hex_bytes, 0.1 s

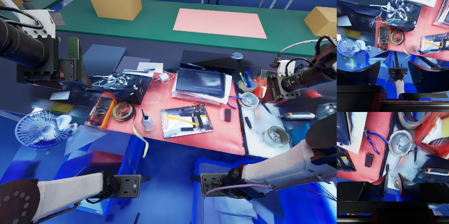R 434 414 283, -7 93 36, 99 3 13, 29. L -275 242 225, 0 89 46, 100 -1 2, 87. Camera 542, -1 88 48, 100 1 0

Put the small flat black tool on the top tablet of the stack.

7CE9188C180B7F67D1AD3800800800800800800000
